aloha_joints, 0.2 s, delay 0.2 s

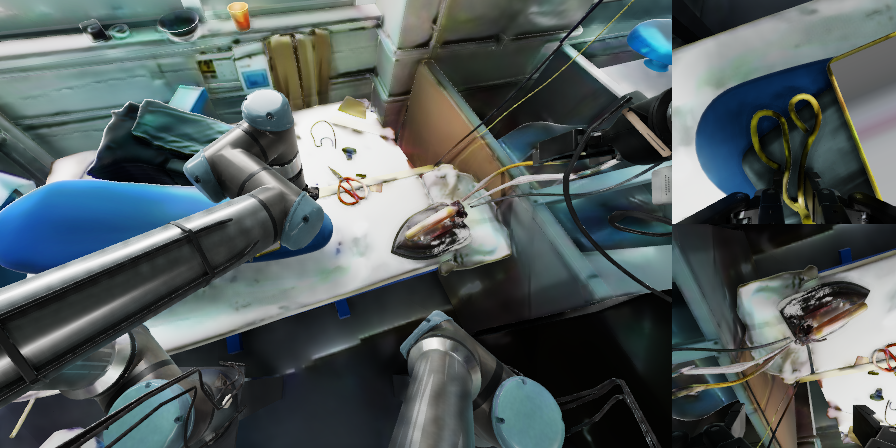R joints 45 -126 111 -95 -71 -42, 373 -372 402, 45 0 -89, 0 100 0, 87. L joints 49 -89 115 -117 -90 -38, 435 104 147, 0 -1 -100, 4 100 -1, 22. Camera 73 -1 751, 47 0 -88, -1 -100 -1
[0.860, -1.546, 2.015, -2.044, -1.574, -0.671, 0.25, 0.779, -2.196, 1.946, -1.663, -1.245, -0.730, 1.00]

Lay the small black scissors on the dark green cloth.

[0.860, -1.544, 2.018, -2.051, -1.574, -0.671, 0.00, 0.779, -2.196, 1.946, -1.663, -1.245, -0.730, 1.00]
